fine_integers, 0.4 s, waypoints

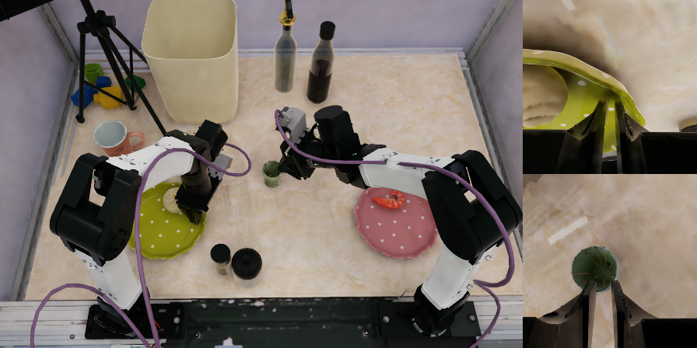R 340 -10 82, 37 76 -54, 86 -50 -11, 13. L 233 192 26, 0 1 -100, -41 -91 -1, 7. Camera -159 30 953, 48 1 -88, -1 -100 -1
33970,-1001,8190,-20753,-11101,-10390,1267,23295,19186,2563,-30642,6623,34,695

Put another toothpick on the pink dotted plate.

33971,-1001,8191,-20679,-11106,-10537,1272,23138,19206,2716,-30585,6880,88,599
